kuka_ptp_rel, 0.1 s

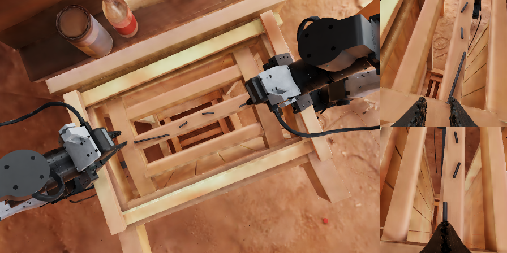R joints 76 70 87 -64 -13 -16, 37 -128 318, -5 70 -71, 99 11 3, 3. L joints -82 62 81 -58 -3 -6, 48 146 325, 15 -75 -64, -97 -23 5, 23. Camera 0 3 811, 6 0 -100, -32 -95 -2

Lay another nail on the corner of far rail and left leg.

R: PTP_REL {A1 -0.08, A2 0.03, A3 0.03, A4 -0.04, A5 -0.15, A6 -0.04}
R: GRIP(0.0)
L: PTP_REL {A1 0.69, A2 0.63, A3 -0.25, A4 0.60, A5 2.41, A6 3.12}
L: GRIP(21.9)
